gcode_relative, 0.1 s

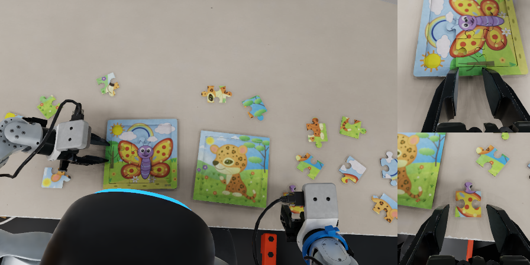R 153 -219 33, 59 10 -80, 16 -99 0, 48. L 210 171 16, 11 -74 -67, -99 -15 0, 29. Camera 64 -44 672, 31 4 -95, 14 -99 0

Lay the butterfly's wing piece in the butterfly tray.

T1 G91 G1 X0.0 Y0.0 Z0.0 A-0.1 B0.0 C0.2 S48.7
T2 G91 G1 X0.0 Y0.0 Z0.0 A0.0 B0.0 C0.0 S29.6
